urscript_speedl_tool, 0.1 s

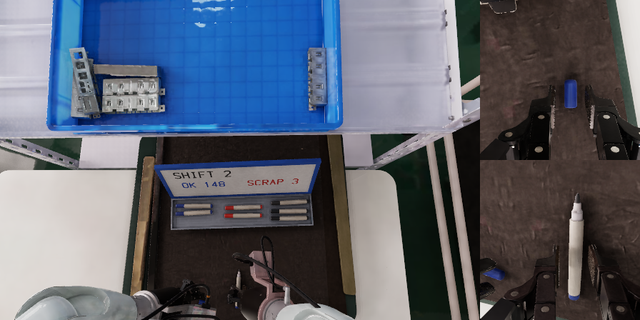R -40 824 -153, -35 94 2, 94 35 -5, 23. L -135 821 -187, 32 94 -13, -19 -7 -98, 24. Camera 871, -4 97 22, 100 5 0

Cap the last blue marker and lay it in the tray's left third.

speedl(in_tool([-0.001, 0.001, 0.004, 0.00, 0.00, 0.00]), a=5) # right
rq_move(191) # right
speedl(in_tool([0.000, 0.000, 0.025, 0.00, 0.00, 0.00]), a=5) # left
rq_move(192) # left
